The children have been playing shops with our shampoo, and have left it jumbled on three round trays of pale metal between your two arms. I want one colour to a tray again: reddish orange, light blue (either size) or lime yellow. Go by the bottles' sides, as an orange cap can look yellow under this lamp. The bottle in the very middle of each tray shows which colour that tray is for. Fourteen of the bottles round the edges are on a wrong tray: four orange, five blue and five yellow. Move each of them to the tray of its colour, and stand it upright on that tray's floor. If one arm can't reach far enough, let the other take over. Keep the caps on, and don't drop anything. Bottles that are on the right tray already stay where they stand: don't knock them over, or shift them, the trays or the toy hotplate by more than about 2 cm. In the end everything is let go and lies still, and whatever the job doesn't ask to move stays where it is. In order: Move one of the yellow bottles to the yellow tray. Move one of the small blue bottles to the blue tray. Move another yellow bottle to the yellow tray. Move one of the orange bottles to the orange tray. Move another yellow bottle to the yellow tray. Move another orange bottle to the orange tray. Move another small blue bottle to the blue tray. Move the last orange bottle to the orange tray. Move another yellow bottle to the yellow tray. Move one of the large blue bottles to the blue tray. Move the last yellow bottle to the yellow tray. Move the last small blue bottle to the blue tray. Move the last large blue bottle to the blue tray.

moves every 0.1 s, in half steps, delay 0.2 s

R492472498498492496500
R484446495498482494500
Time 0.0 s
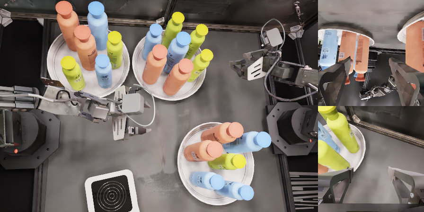C573 R598677340459571557414489451066 L525678285586552498499507600065

R462430496498474494500
R444430495496468498500
R430440490496464496500
R426444490496464494500
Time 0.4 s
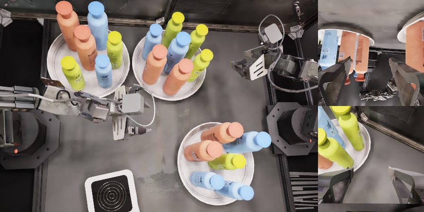C573 R594671338456575550421494439066 L525678285586552498499507600065

R425444488496462494500
R421442488496462494500
R423444486498464494500
R425444486498466496500
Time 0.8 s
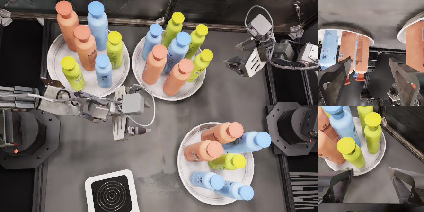C573 R583664336451579537437497422066 L525678285586552498499507600065

R434462489500472498500
R448476493500480500500
R460484496500486500500
R470484498502490502500
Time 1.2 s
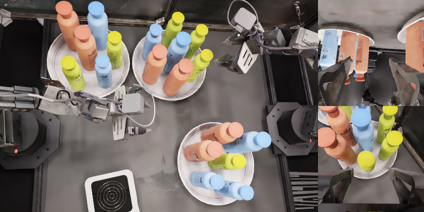C573 R573659334450582527451499413066 L525678285586552498499507600065

R478490499502492504500
R484492501502496506500
R484494501502498506500
R486496503504498506500
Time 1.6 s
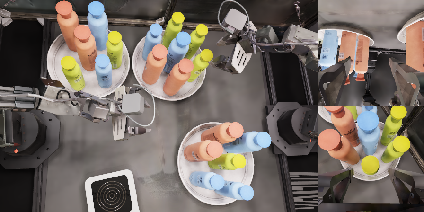C573 R569660334450584523457499410066 L525678285586552498499507600065

R488498503
R494498502
R496494500
R498492500
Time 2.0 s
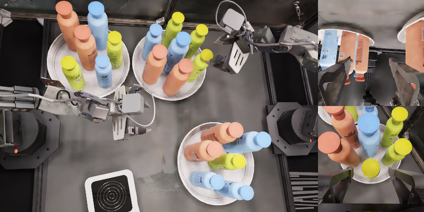C573 R567661334449583523457499410066 L525678285586552498499507600065

R496490500
R496490500
R496490500
R498492500
R498492500
R498492500
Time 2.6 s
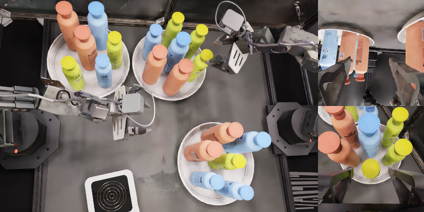C573 R567661335448582523458499409066 L525678285586552498499507600065

R498494500
R500494500
R500494500
R500496498
R498496500
hold
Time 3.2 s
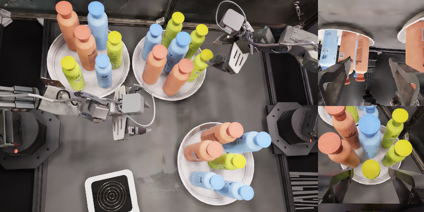C573 R566661335448582524458499409066 L525678285586552498499507600065

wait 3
R494522504
R488546505
R488556505
R494554504
R498538502498500494460
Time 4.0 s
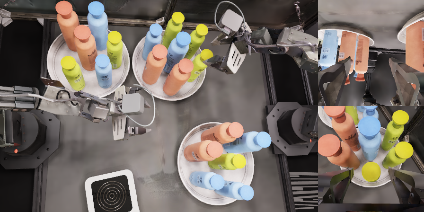C573 R565663335446580524458499409066 L525678285586552498499507600065

R502526500498500496460
R504520498498500496460
R504518500498500496462
R504518498498500496462
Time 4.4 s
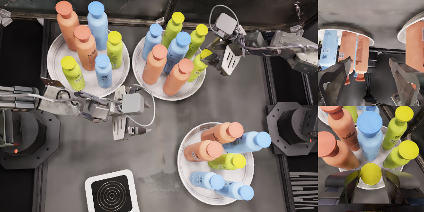C573 R564666336446581524458499409038 L525678285586552498499507600065

R504518500498500496463
R504498498
R504480498
R504442498
R500406502
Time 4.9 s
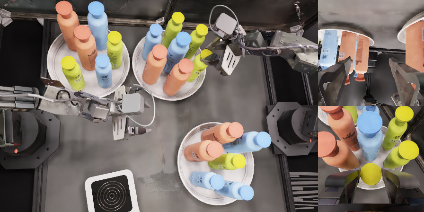C573 R564666335447581524458499409038 L525678285586552498499507600065

R496416504
R496442502504502506490
R496466502504502506490
R494472502502500506490
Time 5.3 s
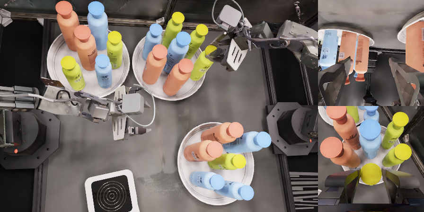C573 R565658335450584522459499409038 L525678285586552498499507600065

R494472502502500506490
R494474504504500506490
R498478502
R498486502
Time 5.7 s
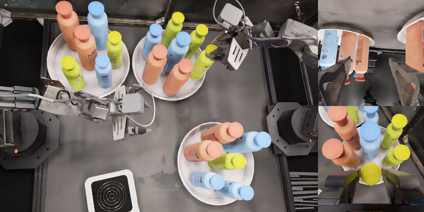C573 R565657335449583523458499409038 L525678285586552498499507600065

R498492502
hold
hold
hold
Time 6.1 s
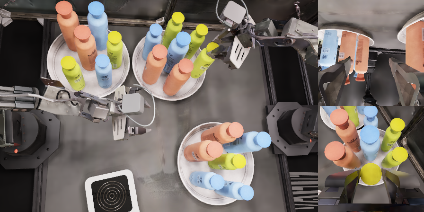C573 R564655335448582524458500409038 L525678285586552498499507600065

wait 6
R521500483
R540500464500498500490
R559506447
R563510441496496498490
R567514441496498496490
R569516441496498494490
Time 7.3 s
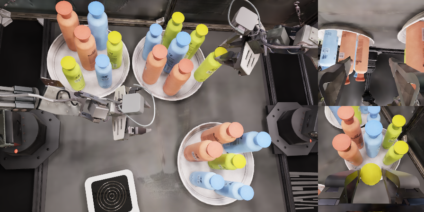C573 R570652330446581524460500409038 L525678285586552498499507600065

R569518441498498494490
R569520443498498494490
R569522443498500494490
R569522445498500494490
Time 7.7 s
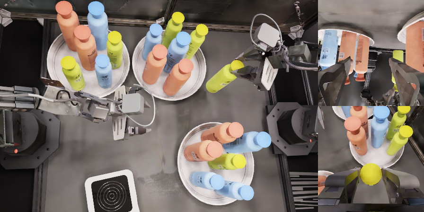C573 R581651320445580523461499408038 L525678285586552498499507600065

R567522445498498492490
R567524445499498490490
R567524445499498490490
R567526445498496492490
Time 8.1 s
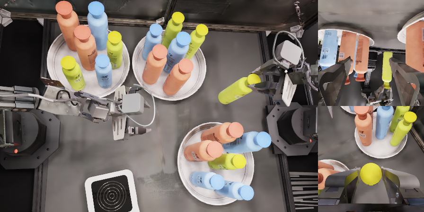C573 R593650310444579522462498408038 L525678285586552498499507600065

R565524445501494490490
R565526445501492490490
R563526445501488488490
R559524447503486490490
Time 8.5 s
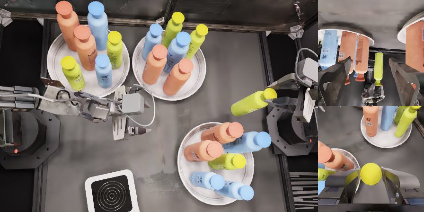C573 R604649299442579520464497407038 L525678285586552498499507600065

R557526445505482488490
R553526441505476488490
R547524438507470490490
R541522438508468490490
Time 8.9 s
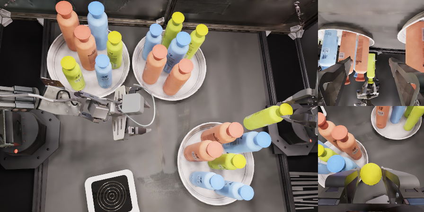C573 R614649288441580512474495404038 L525678285586552498499507600065

R532524432510462491490
R524524429512460493490
R510524426512462495490
R498526424512464495490
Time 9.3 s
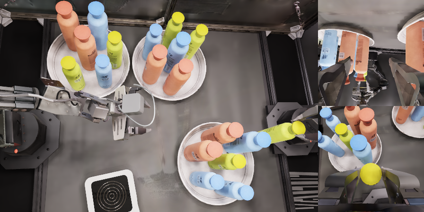C573 R622650275440580497496494400038 L525678285586552498499507600065

R480526425512474495490
R468524424512480495490
R454522430510488497490
R443520435508496496490
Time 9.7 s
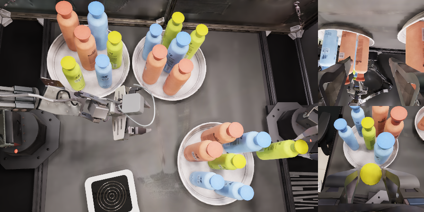C573 R621651262442580486517496402038 L525678285586552498499507600065

R433522448508504496490
R426524458508506496490
R437534473506506496490
R451546481506506496490
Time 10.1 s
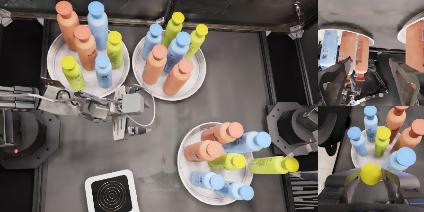C573 R613652250443581485521497402038 L525678285586552498499507600065

R470556492506504496490
R486562499508502496490
R496562508508502494490
R497554510508502494490
